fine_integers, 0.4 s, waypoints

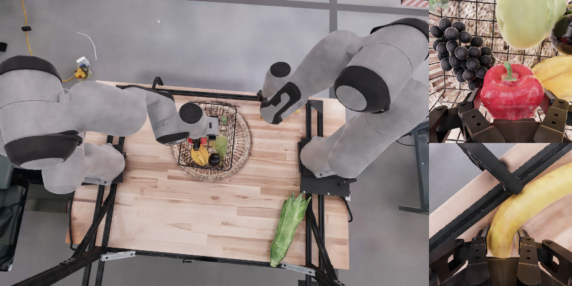R 243 -265 21, -7 -7 -100, -69 -72 10, 33. L 99 65 83, 0 0 -100, -100 2 0, 72. Camera -143 2 1130, 20 -1 -98, -4 -100 0
24342,-26478,2101,28279,-11434,-596,3277,9852,6479,8290,-21925,22469,39,7177

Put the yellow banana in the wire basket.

24183,-26703,1915,28196,-11464,-654,0,10047,6240,8176,-21963,22457,-82,7229
